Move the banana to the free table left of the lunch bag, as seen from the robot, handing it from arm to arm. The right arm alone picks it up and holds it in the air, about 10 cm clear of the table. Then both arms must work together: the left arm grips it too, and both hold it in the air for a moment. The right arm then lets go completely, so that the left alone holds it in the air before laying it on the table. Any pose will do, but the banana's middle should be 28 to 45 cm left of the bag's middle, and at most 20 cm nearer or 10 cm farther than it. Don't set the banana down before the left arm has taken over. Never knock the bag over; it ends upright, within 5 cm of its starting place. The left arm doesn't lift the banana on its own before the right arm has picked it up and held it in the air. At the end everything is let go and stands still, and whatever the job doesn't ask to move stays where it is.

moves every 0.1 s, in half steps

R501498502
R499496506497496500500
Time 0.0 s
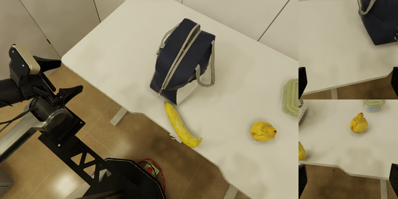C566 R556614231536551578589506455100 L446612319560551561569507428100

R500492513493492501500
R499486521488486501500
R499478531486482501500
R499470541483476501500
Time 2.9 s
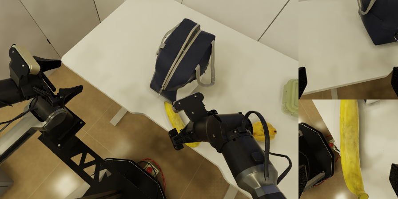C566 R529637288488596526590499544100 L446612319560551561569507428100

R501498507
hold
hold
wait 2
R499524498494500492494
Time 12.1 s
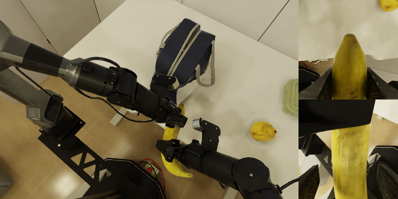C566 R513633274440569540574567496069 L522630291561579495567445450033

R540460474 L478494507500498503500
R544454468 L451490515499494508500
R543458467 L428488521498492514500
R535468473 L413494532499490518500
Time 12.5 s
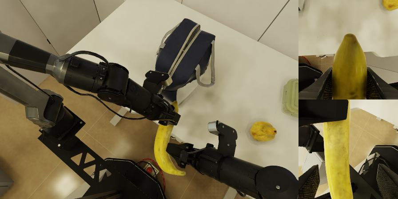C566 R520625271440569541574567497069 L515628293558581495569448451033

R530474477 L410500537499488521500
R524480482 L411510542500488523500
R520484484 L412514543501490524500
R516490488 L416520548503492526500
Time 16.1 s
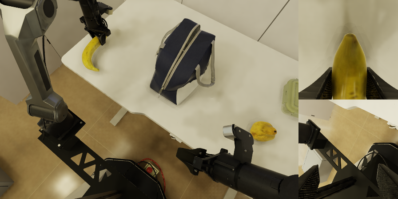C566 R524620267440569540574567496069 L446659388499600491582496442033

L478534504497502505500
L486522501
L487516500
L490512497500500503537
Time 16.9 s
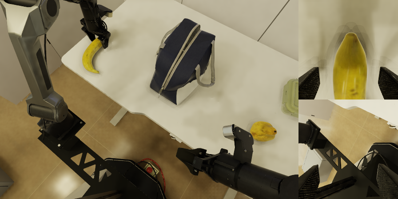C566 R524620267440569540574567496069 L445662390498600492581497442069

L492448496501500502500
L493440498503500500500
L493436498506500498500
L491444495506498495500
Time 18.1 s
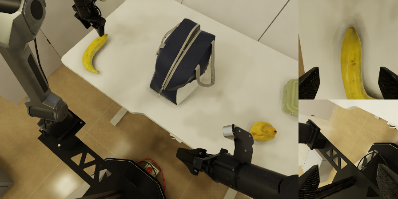C566 R524620267440569540574567496069 L445645392503600502581499441069

L497482492
L497488492
L497492492
L497492492
L497492492
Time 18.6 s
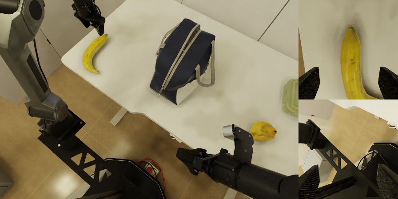C566 R524620267440569540574567496069 L445644391504600502581498441069

L497492492
L496494495
L498498497
hold
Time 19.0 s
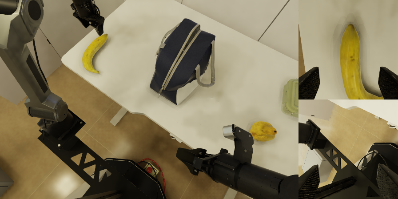C566 R524620267440569540574567496069 L444643391504600502581498442069

hold
hold
hold
hold
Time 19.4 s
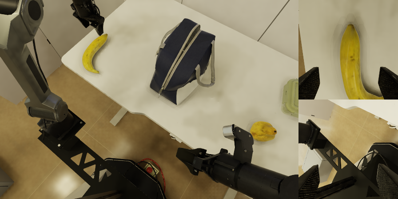C566 R524620267440569540574567496069 L444643391504600502581498442069

hold
hold
hold
hold
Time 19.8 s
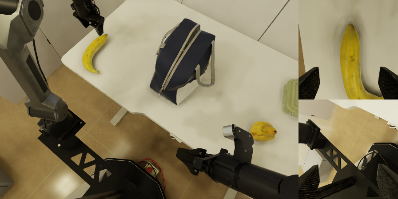C566 R524620267440569540574567496069 L444643391504600502581498442069

hold
hold
hold
hold
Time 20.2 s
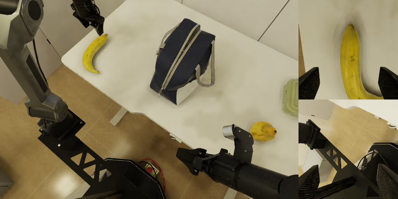C566 R524620267440569540574567496069 L444643391504600502581498442069

done
